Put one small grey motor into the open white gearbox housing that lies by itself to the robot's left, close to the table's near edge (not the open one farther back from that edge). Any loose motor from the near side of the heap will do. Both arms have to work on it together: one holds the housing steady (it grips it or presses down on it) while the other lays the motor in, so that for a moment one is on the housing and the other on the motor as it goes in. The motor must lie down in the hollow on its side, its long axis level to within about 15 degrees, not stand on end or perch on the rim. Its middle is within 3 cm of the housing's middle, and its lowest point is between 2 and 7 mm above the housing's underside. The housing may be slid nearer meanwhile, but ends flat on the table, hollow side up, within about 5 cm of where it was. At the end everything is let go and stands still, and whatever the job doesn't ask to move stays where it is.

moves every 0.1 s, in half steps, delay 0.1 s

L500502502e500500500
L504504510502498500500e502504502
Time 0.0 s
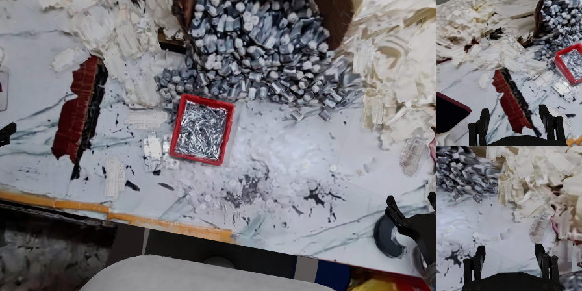C580 R593705261495557582600500507073e561637141 L407677297545562565583498444072e409646182

L509508519506496497500e505508503
L515512528507494495500e507510507
L518518537507492493500e508514511
L524522545509490492500e510518512
L531524552511488490500e514520514
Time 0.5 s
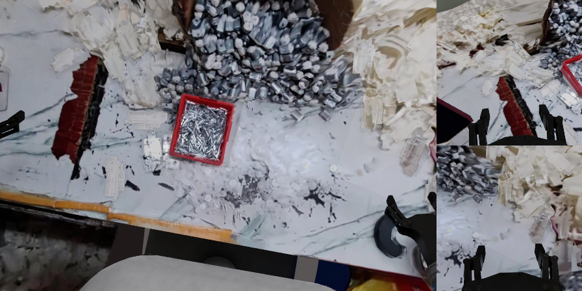C580 R593705261495557582600500507073e561637141 L410681305542556571586499450072e411649183

L538526556512488488500e517522515
L543526562512486488500e517524519
L547528563512482486500e520526521
L553528564511482484500e522526523
L559530563510480484500e522526525
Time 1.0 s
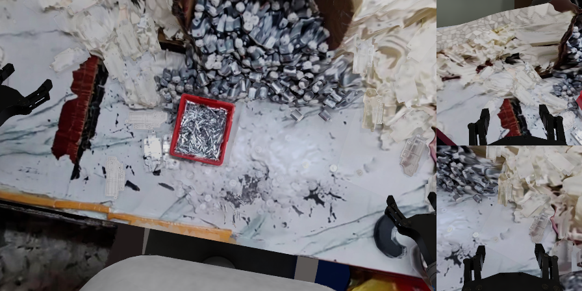C580 R593705261495557582600500507073e561637141 L418686319536544582592495462072e415653187

L565528562507478483500e525526526
L573528559507480481500e525528530
L576530556505478481500e528526532
L581532549501478482500e528526532
L590532542499478482500e528524534
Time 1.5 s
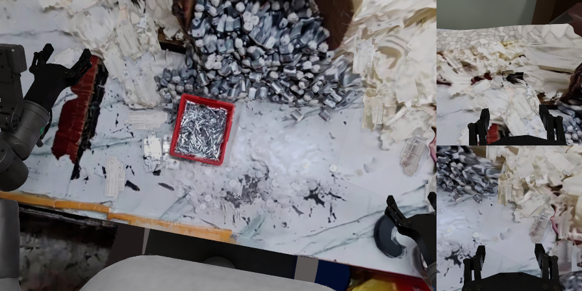C580 R593705261495557582600500507073e561637141 L432694334523535591597483482072e421660194

L593532533497478482500e528522534
L597532524493480481500e528522534
L598532516491482483500e528520536
L601530507489482486500e528518536
L603532497486484488500e528516534
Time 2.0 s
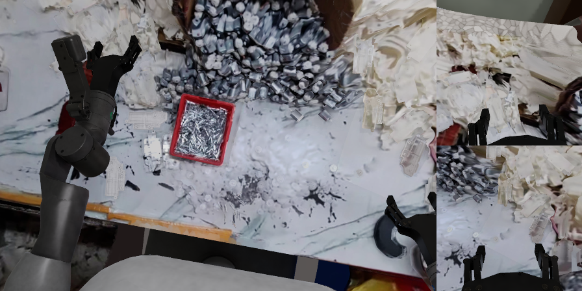C580 R593705261495557582600500507073e561637141 L453702340509537592595469504072e428665202

L601528487486488490500e528514534
L596526480486488490500e526512532
L591524475485488492500e525510530
L588522469483492497500e525510530
L581518466485494496500e523508529
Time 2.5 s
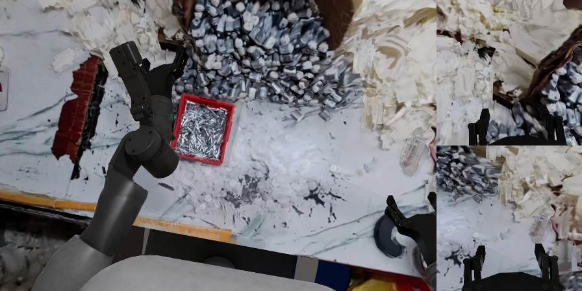C580 R593705261495557582600500507073e561637141 L475710336499550587591464522072e434668210

L571516464486494498500e518506525
L563512463486496500500e518504523
L555508466490496500500e515504520
L544508470492498501500e513502516
L534506474492498501500e511502514
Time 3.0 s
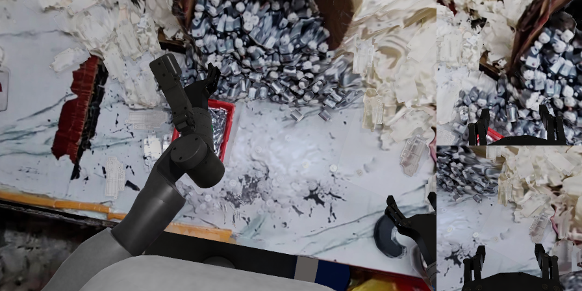C580 R593705261495557582600500507073e561637141 L490714326495560580589467531072e439669215

L525504482494498501500e508502511
L517500491e505500507
L508500497e502500502
hold
hold
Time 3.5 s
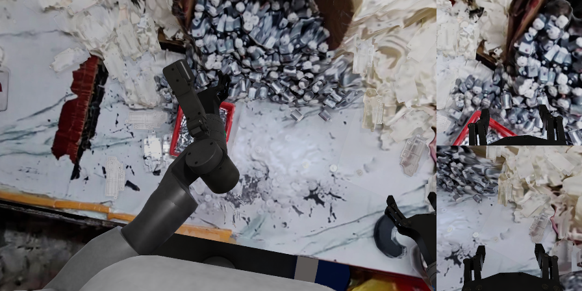C580 R593705261495557582600500507073e561637141 L494714323493562578589468533072e440670217

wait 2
R488500502500496500460 L501512504499498504460
R476498502500490500460 L499522508499494508460
R478498502500490500460 L499518508499496506471
R478498502500490500460 L501518508499496506491e504500524
R472498503500488500470 L499520508499494508500e507500527
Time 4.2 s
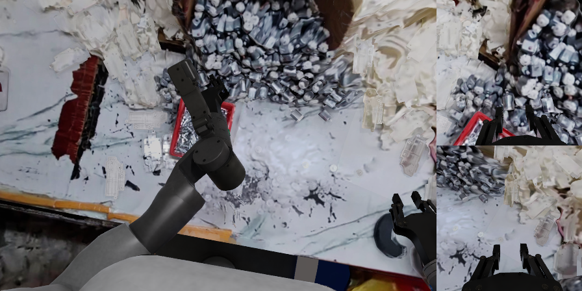C580 R589705261491557581599500511021e562637141 L494718324488563577589472536033e443670219

R470498503500488500487 L500518510501496508500
R470498501500488500500 L500516510501496506500
R468498501500486502500 L499518508499496506500
R468498501500486502500 L499518508499496506500
R476500502502490500500 L499514506501498506500
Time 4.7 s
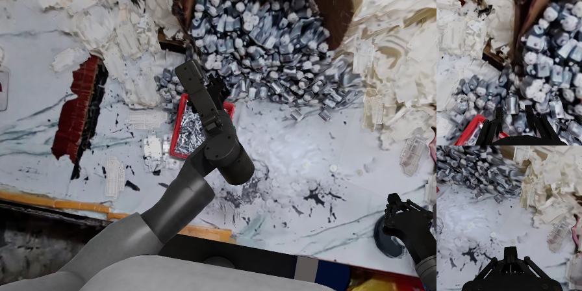C580 R582704262482557580598501522000e564636141 L493722327481562576589478540032e446670224

R474500502502488500500 L499512506e499500520
R470500501500486500500 L499510506e495500521
R470498503500486500500 L498508511500498502500
R472496505500488500500 L499508508
R470496505502488500500 L499508506
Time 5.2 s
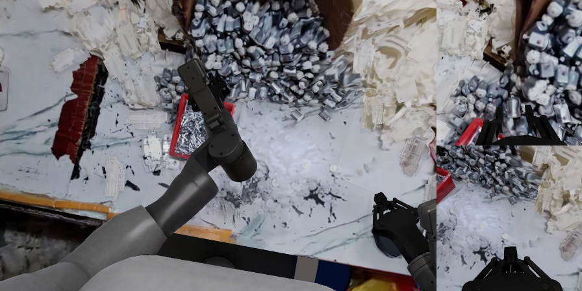C580 R576704262473557578595500532000e567635141 L493725328479561576589480541032e446670228

R468496505502488500500 L497508507
R468496505500486500500 L495510509
R472496505500488500500 L495508509e493498517
R472496505502488500500 L497504507e493498517
R468496505502486502500 L499498504
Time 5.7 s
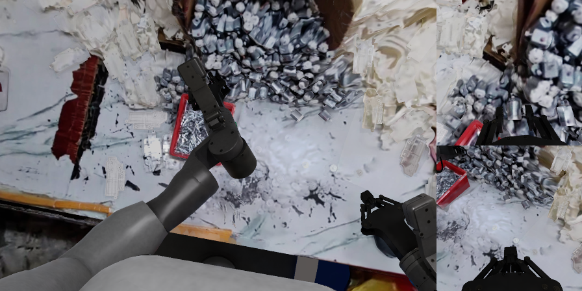C580 R569704263466556575591500542000e570636142 L493727329479561576589480542032e447670229

R468496505500486502500
R474498504500488500500
R472498503500488500500 L500500500500500502481
R468496505502488500500 L500500500500500500481
R468496505502486500500 L500500500500500500487
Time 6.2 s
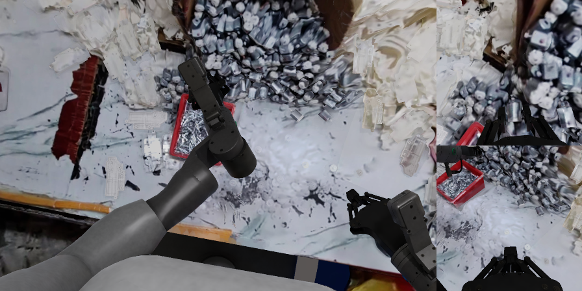C580 R562703263457556571586501551000e574636143 L492727330478561576589480541024e446670230

R472496505502488500500 L500500500500500500493
R472496505502488500500 L500500500500500500488
R468496503500486500500 L500500500500500500488e493498509
R468496505500486500500 L500500500500500500489e492498512
R472496505502488500500
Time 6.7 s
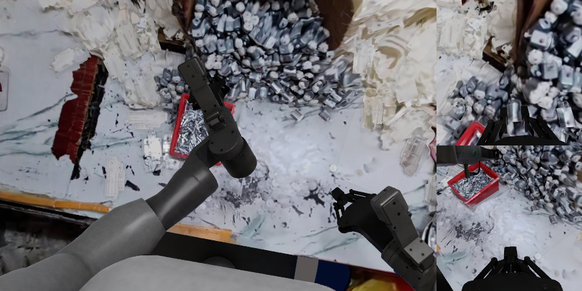C580 R554703264450556566580501560000e577638146 L493727330478561576589480541021e446669231

R472496505502488502500 L500490500
R470496503500488502500 L500482500
R470498505500486500500 L498476498
R472498503502488500500 L498482498
R476498504502490500500 L495480495500502498490
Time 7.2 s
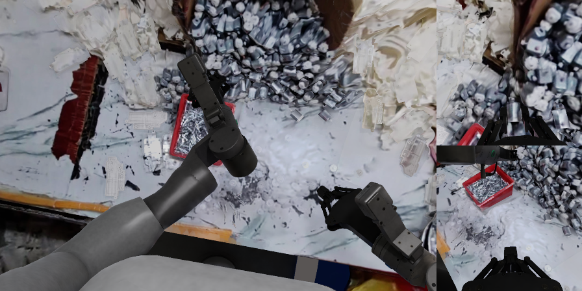C580 R547702265443555561573501568000e580640149 L493724330478561576589480541021e444669231

R476500502500490500500 L492476491499502496490
R478498504500490500500 L490474489499502494490
R478498504500490500500 L490476489499502494490
R482500503500492500500 L490480491
R486500502500494500500 L492482491499502496490e492502479
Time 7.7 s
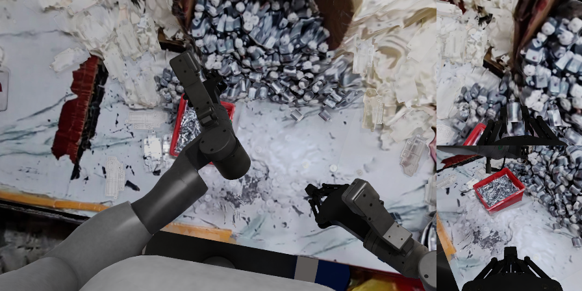C580 R542701265438554556567500574000e582641151 L491717328482561577589477539021e440670229

R488502500500494500500 L494482491e494502475
R490500500 L494486489499500494490
R490500502500496500500 L497486492
R490500502500494500500 L495486493497502496490
R492500501 L495488493
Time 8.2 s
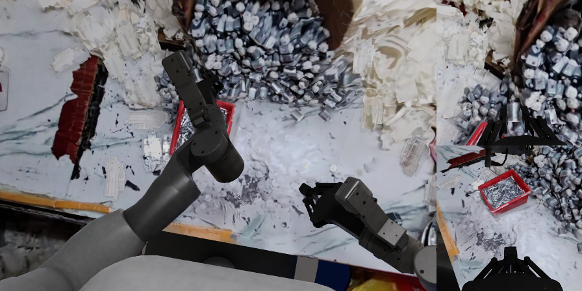C580 R539701266435554553564501577000e583642153 L490713327486562577589474538021e439670225

R494500501 L493488495e499500482
R494500499500498500500 L497492494500502498490e503500479
R494500501502496500500 L499494492
R494500501 L497494494
R494500501 L497494496500500498490
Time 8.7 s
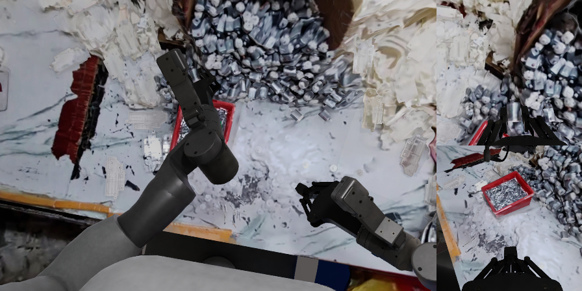C580 R537701266434554552562500578000e584643154 L489710326487562577589473537021e438670222

R494500501500498500500 L497494496
R494498501 L497494494500500498490
R494500501500496500500 L499494494500502498490e502500486
R494500501 L499496494e502500486
R496500503 L499496494497500496490
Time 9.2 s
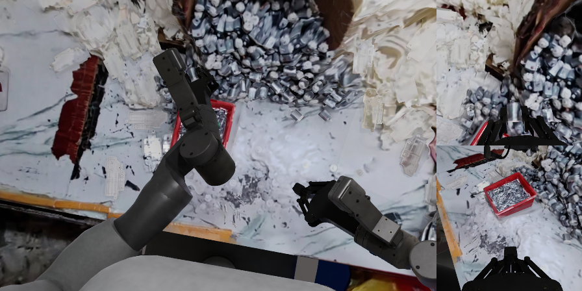C580 R536701266433554551561500579000e584643155 L488708326488562577589472536021e438670220

R494500501500496498500 L499494496
R494500501 L497494496
R494498501 L499494494500502498490
R494498501500498500500 L497494494
R494498501 L499496496
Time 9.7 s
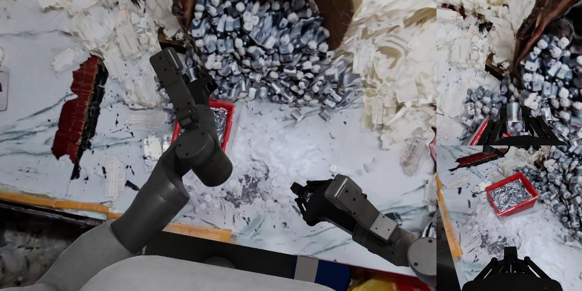C580 R535701266432554550559500581000e585644156 L488706325489563577589471536021e437670219

Le505500493
Le507500493
L504502497
L502502498
hold
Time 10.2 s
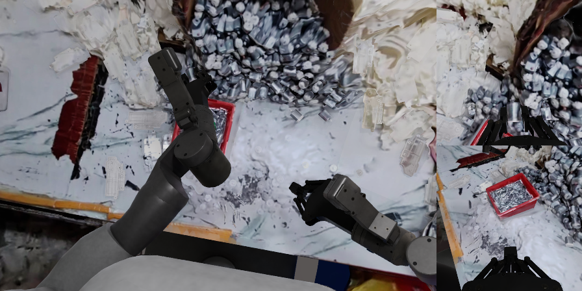C580 R534701266432554549559500581000e585644156 L488706325490563577589471536021e438670218

hold
hold
hold
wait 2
L491508493e491498493
L463532474499500506490e466494477
